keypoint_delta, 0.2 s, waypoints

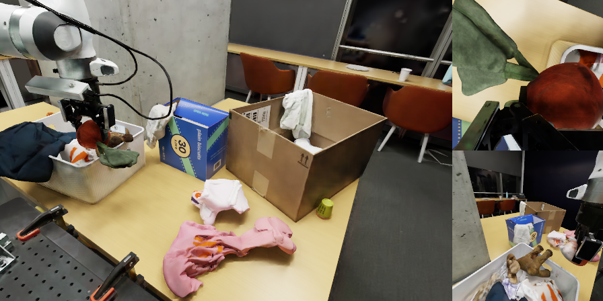R -349 363 628, -1 100 -1, -98 -1 20, 72. Camera 612, 4 52 85, 100 -7 0

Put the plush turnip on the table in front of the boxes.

R528496464461500518539501489
